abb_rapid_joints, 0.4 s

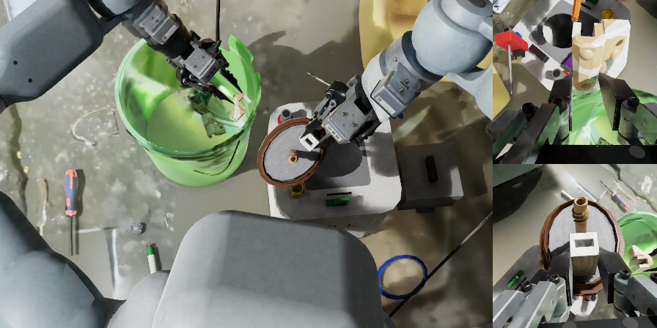R joints 51 43 -77 106 39 12 -71, 353 -32 548, -22 48 -85, 51 80 32, 22. L joints -15 -37 56 -82 -31 -17 74, 468 110 422, -17 -66 -73, -81 52 -27, 23. Camera -5 9 1450, 32 5 -95, 16 -99 0
T_ROB_R: MoveAbsJ [51.1,42.9,-76.9,105.9,39.5,12.2,-71.0], vmax, fine, tool0;
T_ROB_R: g_MoveTo 22.0;
T_ROB_L: MoveAbsJ [-15.2,-37.4,55.5,-81.8,-31.0,-16.6,74.1], vmax, fine, tool0;
T_ROB_L: g_MoveTo 23.1;

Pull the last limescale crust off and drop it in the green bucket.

T_ROB_R: g_MoveTo 0.0;
T_ROB_L: MoveAbsJ [-18.6,-38.3,60.9,-73.8,-32.1,-11.1,76.8], vmax, fine, tool0;
T_ROB_L: g_MoveTo 0.0;
